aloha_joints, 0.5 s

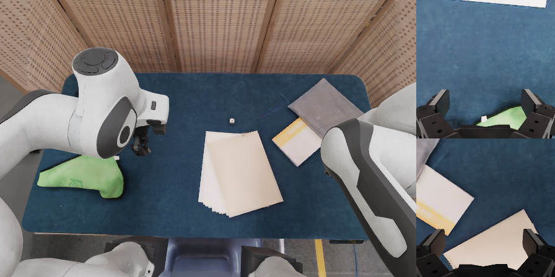R joints -7 -30 -7 -154 -3 125 45, 359 -338 257, 2 1 -100, -98 19 -1, 85. L joints -2 -27 -7 -152 -4 125 34, 376 184 251, 0 1 -100, -100 -7 0, 79. Camera 154 -17 858, 36 4 -93, 9 -100 -1
[-0.043, -0.463, -0.127, -2.647, -0.066, 2.181, 0.588, 0.93, -0.114, -0.527, -0.123, -2.685, -0.058, 2.177, 0.784, 1.00]

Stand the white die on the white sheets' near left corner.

[-0.066, -0.174, -0.229, -2.499, -0.077, 2.313, 0.382, 0.85, -0.191, -0.257, -0.212, -2.582, -0.086, 2.330, 0.770, 0.94]
